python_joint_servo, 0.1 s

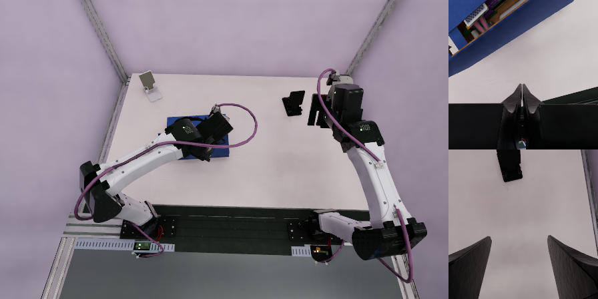R joints 9 66 74 -42 13 5, 324 -291 283, 83 -10 -54, -7 -100 6, 68. L joints -54 80 80 -66 -24 -20, 217 114 199, 54 -3 -84, -41 -88 -23, 0. Camera -187 29 930, 49 1 -87, 3 -100 0
right.servo_j([0.158, 1.144, 1.285, -0.740, 0.232, 0.080])
right.gripper.move(0.068)
left.servo_j([-0.938, 1.402, 1.389, -1.150, -0.425, -0.346])
left.gripper.move(0.000)

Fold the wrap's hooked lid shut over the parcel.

right.servo_j([0.050, 1.059, 1.255, -0.766, 0.142, 0.039])
right.gripper.move(0.073)
left.servo_j([-0.937, 1.403, 1.367, -1.156, -0.450, -0.363])
